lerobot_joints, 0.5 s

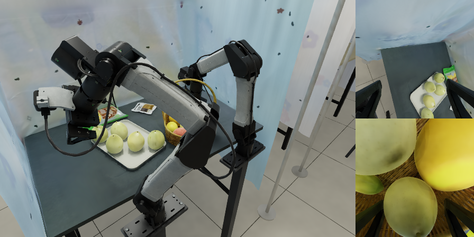R joints 0 98 62 -49 1 -102, 317 -235 62, 11 -2 -99, 97 20 10, 87. L joints 36 58 92 -83 -1 -41, 167 354 360, 52 40 -76, 85 -32 42, 98. Camera -384 459 719, 62 -53 -58, -65 -76 -1
{"right_j1.pos": -0.5, "right_j2.pos": 97.7, "right_j3.pos": 62.5, "right_j4.pos": -48.5, "right_j5.pos": 1.1, "right_j6.pos": -101.8, "right_grip.pos": 89, "left_j1.pos": 35.6, "left_j2.pos": 57.8, "left_j3.pos": 92.1, "left_j4.pos": -83.2, "left_j5.pos": -1.1, "left_j6.pos": -40.8, "left_grip.pos": 100}

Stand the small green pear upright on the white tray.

{"right_j1.pos": -0.7, "right_j2.pos": 100.3, "right_j3.pos": 61.5, "right_j4.pos": -47.0, "right_j5.pos": 1.0, "right_j6.pos": -102.1, "right_grip.pos": 89, "left_j1.pos": 35.6, "left_j2.pos": 57.8, "left_j3.pos": 92.1, "left_j4.pos": -83.2, "left_j5.pos": -1.1, "left_j6.pos": -40.8, "left_grip.pos": 100}
